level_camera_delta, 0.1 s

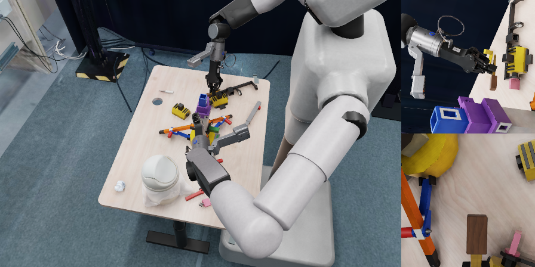R 55 1013 983, -7 87 -50, -61 36 71, 9. L -4 859 700, -5 35 94, 31 90 -32, 29. Camera 1121, 0 80 60, 100 0 0

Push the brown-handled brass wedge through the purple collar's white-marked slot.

R521487476494499497491 L514522501494509494501
